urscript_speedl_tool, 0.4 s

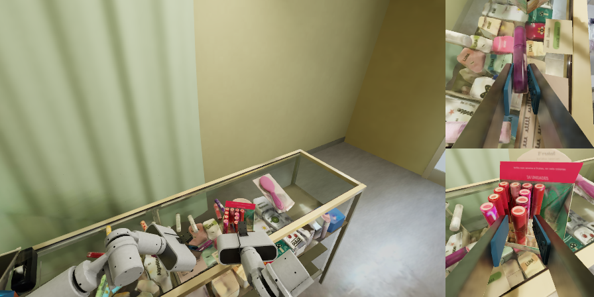R 55 621 510, -10 46 88, 99 2 10, 29. L -88 675 454, 48 77 42, 66 0 -75, 15. Base. Camera 697, 0 50 86, 100 -1 0

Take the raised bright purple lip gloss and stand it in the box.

speedl(in_tool([0.091, -0.020, -0.098, 0.39, -0.27, 0.76]), a=5) # right
rq_move(135) # right
speedl(in_tool([0.119, -0.024, -0.085, -0.25, 0.15, 0.05]), a=5) # left
rq_move(255) # left
set_base([0.000, 0.000, 0.000])
